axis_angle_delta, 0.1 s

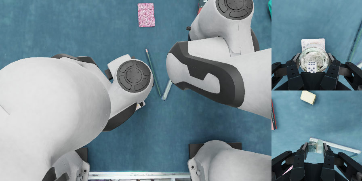R 353 -170 99, 4 -1 -100, -98 19 -4, 32. L 222 17 31, 0 -1 -100, 44 -90 1, 56. Camera 122 37 869, 14 -4 -99, -3 -100 4

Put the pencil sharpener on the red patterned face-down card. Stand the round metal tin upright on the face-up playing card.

right position: 3.5 3.2 -0.7; rotation: 0.17 0.96 -0.22 2.4; gripper: 0.0
left position: 0.0 0.0 0.0; gripper: 1.6
